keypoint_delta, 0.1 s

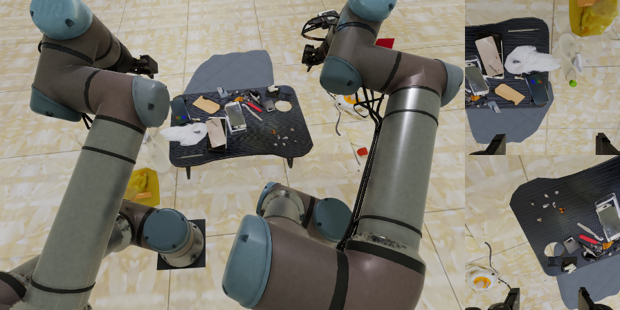R 249 538 587, 2 90 43, -96 -10 26, 62. L -275 494 525, -2 87 49, -100 1 -7, 88. Camera 930, -2 87 49, 100 2 0

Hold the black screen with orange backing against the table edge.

R422565547493517448517501510
